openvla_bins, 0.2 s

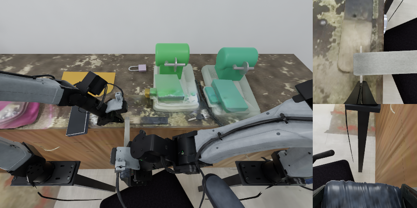R -103 206 446, -76 40 52, -8 -85 53, 77. L -151 70 578, 60 49 64, 8 76 -65, 1. Camera 535, 0 -58 -81

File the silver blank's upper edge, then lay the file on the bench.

130 130 140 126 132 128 157 129 127 127 129 129 127 0
